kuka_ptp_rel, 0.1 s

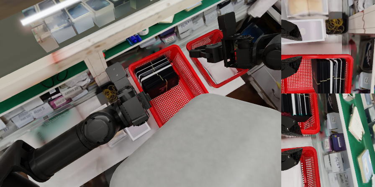R joints -22 -89 56 -120 -102 8 -23, 424 -352 128, 61 14 -78, 0 -98 -18, 28. L joints -50 30 -78 -123 128 2 89, 322 -40 160, 26 -17 -95, 1 -98 18, 37. Camera 149 38 889, 26 -13 -96, -45 -89 0

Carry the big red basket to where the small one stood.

R: PTP_REL {A1 -0.34, A2 1.13, A3 -0.27, A4 -0.01, A5 0.05, A6 0.59, A7 -0.98}
R: GRIP(28.2)
L: PTP_REL {A1 -0.45, A2 -1.84, A3 -1.06, A4 1.49, A5 -0.28, A6 -0.67, A7 -0.24}
L: GRIP(36.4)
